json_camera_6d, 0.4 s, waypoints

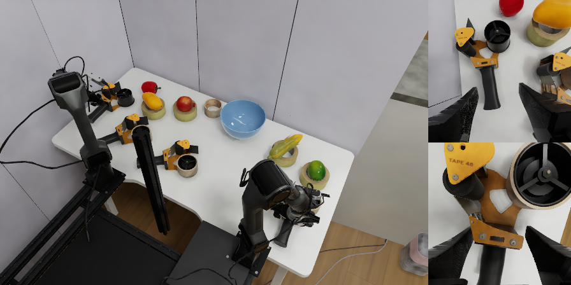R 282 269 1206, 9 38 92, 95 25 -19, 86. L -515 -186 1454, 24 23 94, 84 44 -32, 68. Camera 1144, 1 -63 -77
{"right": {"position": [0.282, 0.269, 1.206], "rotation": [0.299, -0.893, 0.337, 0.950, 0.246, -0.191], "gripper": 0.086}, "left": {"position": [-0.515, -0.186, 1.454], "rotation": [0.487, -0.869, 0.086, 0.841, 0.439, -0.316], "gripper": 0.068}}

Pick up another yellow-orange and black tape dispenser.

{"right": {"position": [0.279, 0.273, 1.213], "rotation": [0.306, -0.891, 0.336, 0.948, 0.253, -0.192], "gripper": 0.085}, "left": {"position": [-0.506, -0.198, 1.440], "rotation": [0.507, -0.858, 0.084, 0.829, 0.458, -0.321], "gripper": 0.069}}
